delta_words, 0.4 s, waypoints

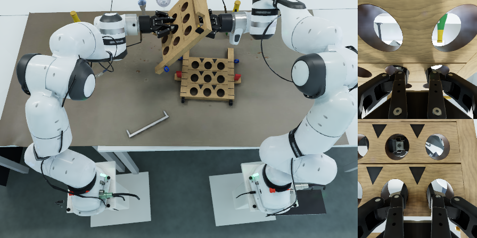R 41 869 792, -99 -7 -9, 9 0 -100, 34. L -26 927 850, 99 7 10, -10 0 100, 33. Camera 1160, -1 92 39, 100 2 0

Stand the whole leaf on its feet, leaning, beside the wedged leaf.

R near 1 ccw 1 close 34 L left 1 away 2 tipaway 0 open 21
